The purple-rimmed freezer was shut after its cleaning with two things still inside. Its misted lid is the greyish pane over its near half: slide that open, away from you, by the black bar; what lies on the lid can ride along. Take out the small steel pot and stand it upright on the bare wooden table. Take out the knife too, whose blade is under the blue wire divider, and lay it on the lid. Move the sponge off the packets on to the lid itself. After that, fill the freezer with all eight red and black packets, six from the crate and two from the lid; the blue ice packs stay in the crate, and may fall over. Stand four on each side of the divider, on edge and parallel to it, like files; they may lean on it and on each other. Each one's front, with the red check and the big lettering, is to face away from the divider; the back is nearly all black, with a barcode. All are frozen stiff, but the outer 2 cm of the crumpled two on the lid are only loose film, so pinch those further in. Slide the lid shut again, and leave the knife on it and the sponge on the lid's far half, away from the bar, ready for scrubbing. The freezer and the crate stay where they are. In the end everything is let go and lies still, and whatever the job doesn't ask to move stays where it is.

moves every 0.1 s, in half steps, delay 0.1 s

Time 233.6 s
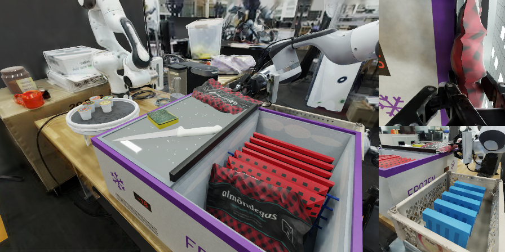C530 R551567442421518441486402488037e652516378

R438354463510502488463
R409360440512504486465
R418388444507504493466
R408392432507504493466
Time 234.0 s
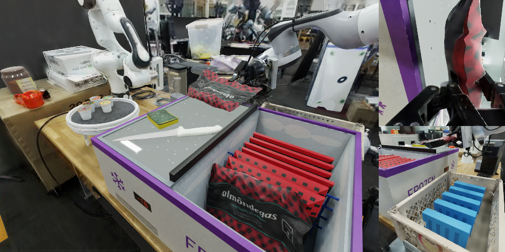C530 R542553437425530441478405479033e649506375

R407394428507506493490
R396386422511508492490
R421400437506508497490
R416392432507506495490
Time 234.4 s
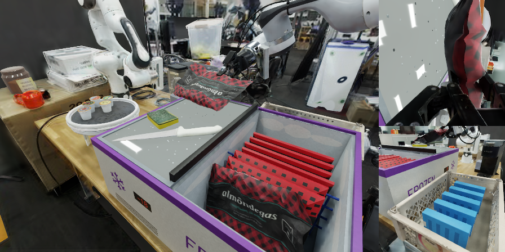C530 R529545428428540443471409471033e643496368

R422390421509506494490
R416382408513508492490
R435398425507508497490
R453404421507508497490
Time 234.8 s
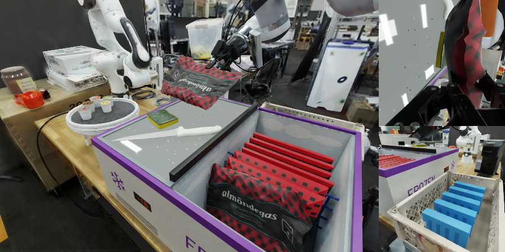C530 R518535418432550446466414463033e639487361

R469412422506508497490
R477416419507508495490
R481424430504510497490
R487424421506510499490
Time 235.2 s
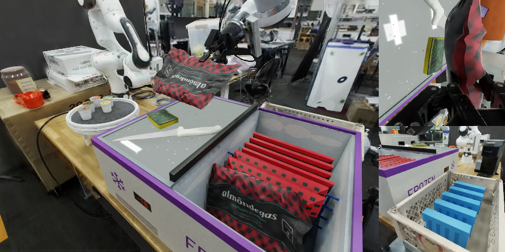C530 R515529408436557449461418458033e638479354

R494426412506508499490
R500426402507508497490
R503434416506510497490
R506434413506510497490
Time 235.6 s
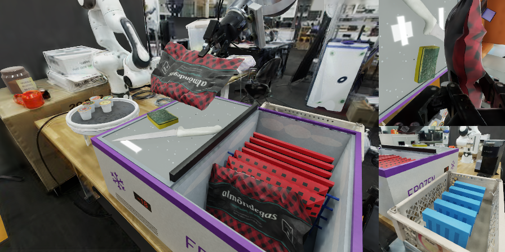C530 R514523398439562451459422453033e640471346

R512436410508510499490
R517438403507510497490
R513444418506510499490
R514444414508510499490
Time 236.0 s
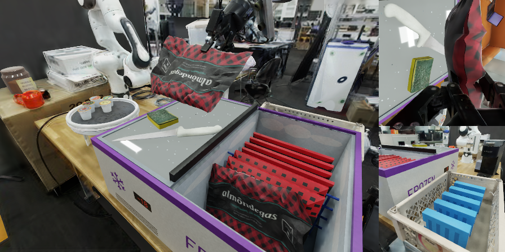C530 R517518387442567454456426449033e643464336

R516444410508510499490
R517442403509510496490
R513448418508512499490
R513448416508512499490
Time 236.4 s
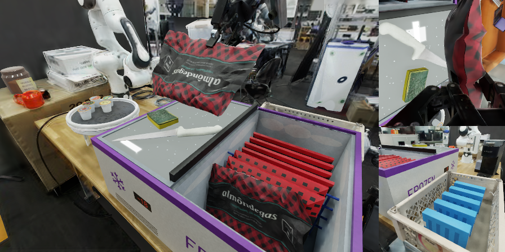C530 R519514375446572457453431444033e646459326

R514448414510512498490
R515446408510510498490
R512452422508510500490
R512452421510510500490
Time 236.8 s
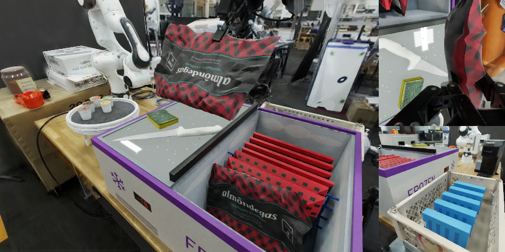C530 R522509364449577460451437440033e650455316

R515452418510510500490
R516450410512510498490
R512456422508510500490
R515462418510510498490
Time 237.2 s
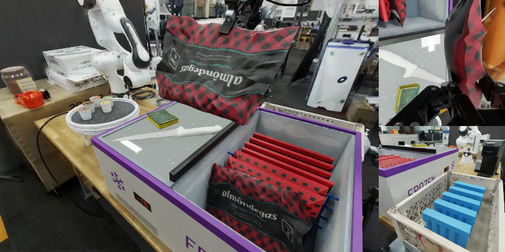C530 R524505353453581465448443436033e653453306

R518470413510510498490
R523474406511508496490
R520476421510508498490
R524492420512508498490
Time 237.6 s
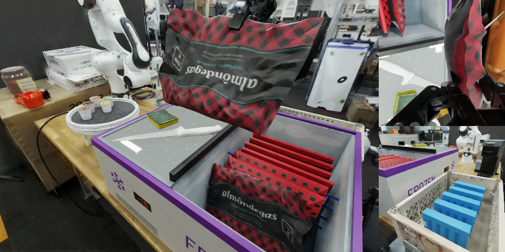C530 R527503342457585471446449433033e657452297

R528508422511508496490
R531522417513508495490
R524518434512508498490
R522530443512508500490
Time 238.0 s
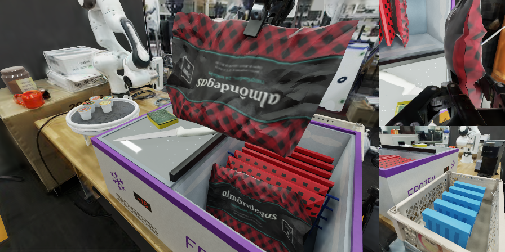C530 R532506331463589475444457429033e661453288

R521542451514510499490
R522558453514510499490
R516546465513510502490
R516552466513510504490
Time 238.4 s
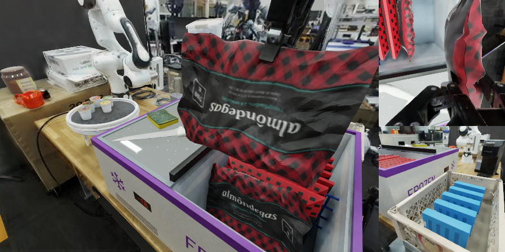C530 R536515323468593480443464426033e664454282

R515550473513510504490
R514550475513510504490e528514454
R512544477511510504490
R507532482509510504490
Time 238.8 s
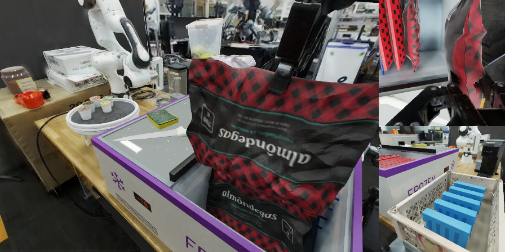C530 R539524318471595485442470424033e667455277

R504522489507510507490
R503516493507510507490
R501512496507510507490
R499510496507510507490
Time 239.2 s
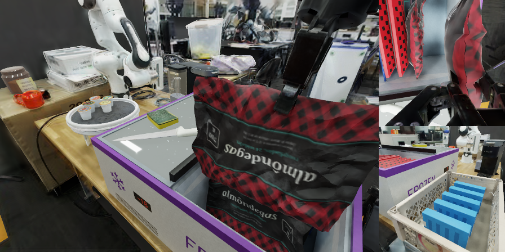C530 R541529316473595487442473423033e668455276

R497508494506510509490
R497506494506510509490
R497506496506510509490
R498502498506510509490
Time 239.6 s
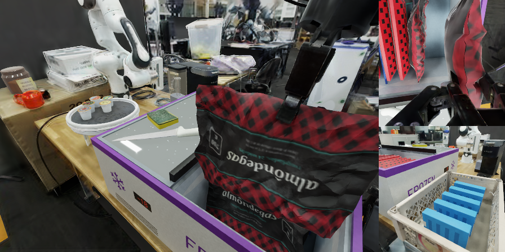C530 R542532315474596489442475422033e669456275

R496498501504510509490
R494494503504510509490
R493492503504510509490
R491490504502510510490
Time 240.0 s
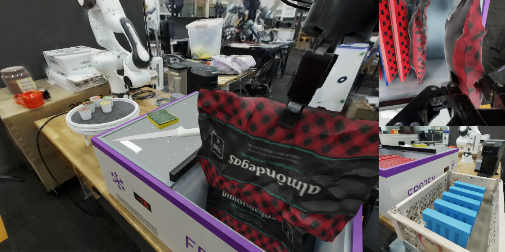C530 R542533314474596490442476422033e669456274

R491490504502510510490
R491490504502510510490
R492490501501510508490
R496494499501506506490
R498496500501504504490
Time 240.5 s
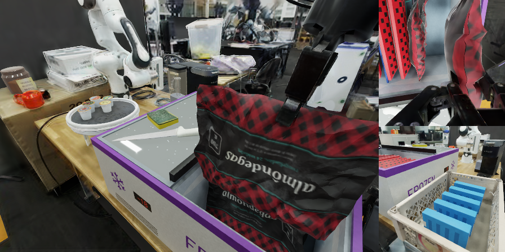C530 R541532315471595492440475424033e670456272

hold
R499500504
R499500504
hold
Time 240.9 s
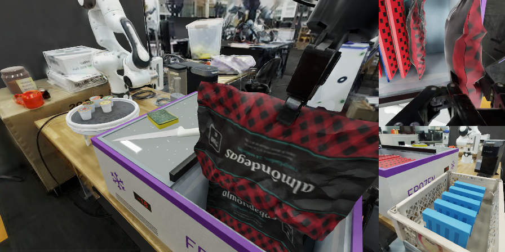C530 R541532315470595493439475425033e671457271

hold
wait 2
R495526497
R495552497
R495580497
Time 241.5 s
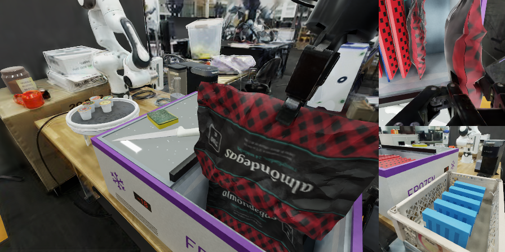C530 R541533315469595493439475425033e670457271

R498598498
R498586500
R498588500
R494588501
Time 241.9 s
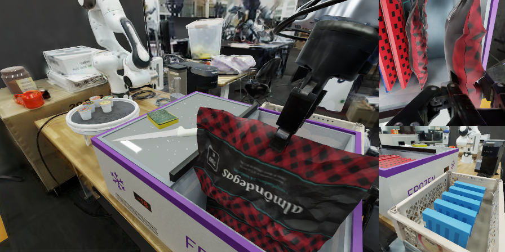C530 R541547315470595493438475425033e667456273

R494576499
R496582499
R495588497
R495578497
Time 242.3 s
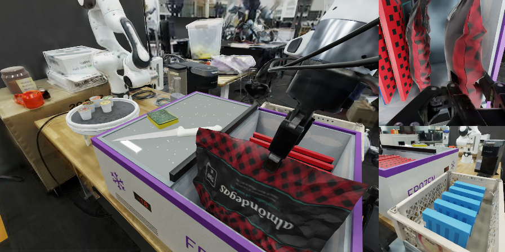C530 R540558315469595494438475426033e663455278

R497586496
R498590498498494500490
R498580498498494500490
R502582498498494498490
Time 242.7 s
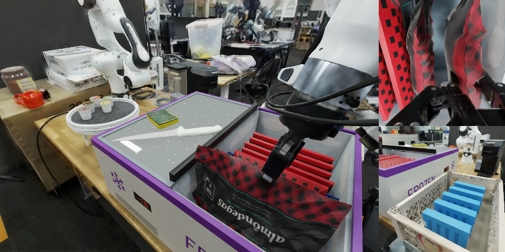C530 R540570316469595494438475426033e658454284

R502578498498494498490
R502572498500492498490
R502564498500492498490
R501554496500492498490
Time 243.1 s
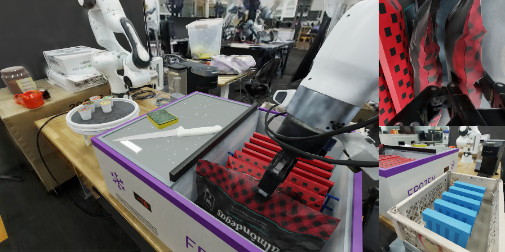C530 R541580317469595493438474426033e653453292

R501546494500494500490
R500538490
R502534487
R504528487
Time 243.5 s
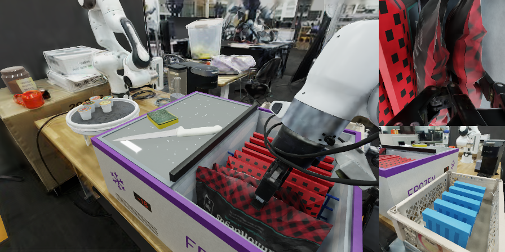C530 R541585318468594492439473426033e649454298

R504528487
R504528487
R503530485
R503524485
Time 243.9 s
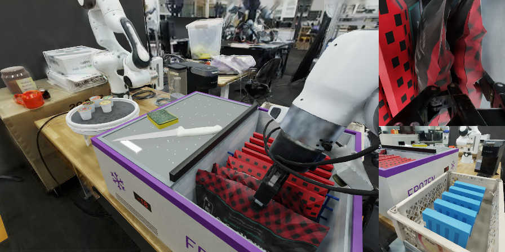C530 R540587318468594493439473425033e648454302

R507522482
R509522482
R509520482499496496490
R511520482499496494490
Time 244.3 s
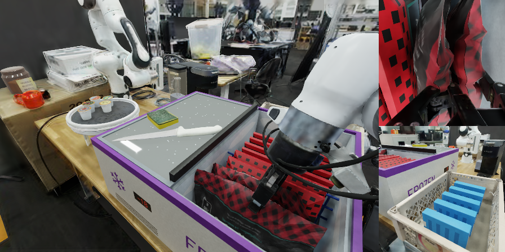C530 R540587318467594493439473425033e647454303

R511520482499496494490
R511520484
R511518484
R511518484
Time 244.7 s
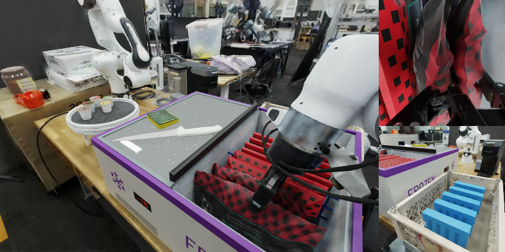C530 R540587318468595494440475424033e647454303

R512516486
R512516486
R507512480499500494490
R501508475501500494490
